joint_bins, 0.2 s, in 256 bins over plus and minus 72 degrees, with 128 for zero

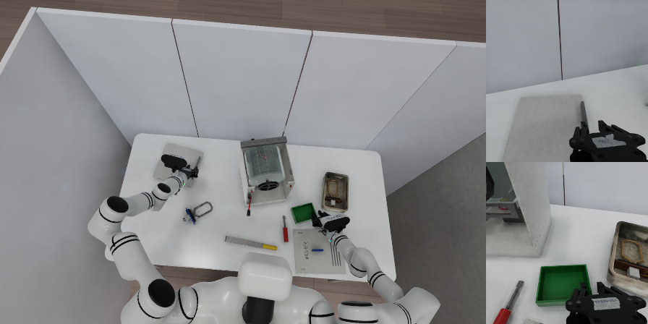R joints 9 81 -143 -82 -13 9 71, 381 -271 31, 66 25 -71, 35 -94 0, 23. L joints -56 -70 -2 -71 -5 12 68, 513 286 93, 63 -11 -77, -17 -99 0, 26. Camera 34 44 1269, 41 2 -91, 9 -100 2

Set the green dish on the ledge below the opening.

130 131 128 133 128 127 128 92 128 128 128 128 128 128 128 105
